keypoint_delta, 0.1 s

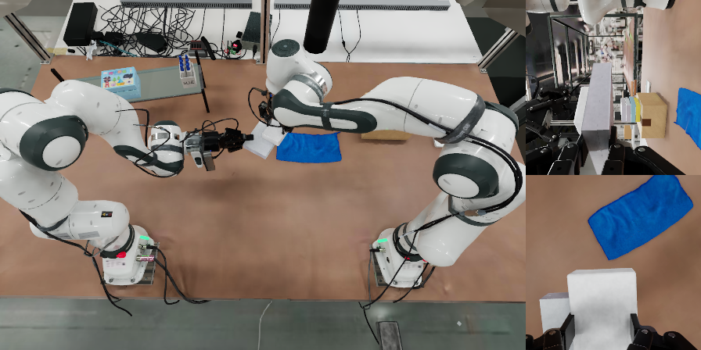R 66 858 561, 0 100 -1, 84 0 -54, 59. L -27 895 538, 100 0 8, 0 100 0, 25. Camera 1159, 2 91 40, 100 -2 0

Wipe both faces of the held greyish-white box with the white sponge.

R505504504534500479469500522 L501500499500475498500524498
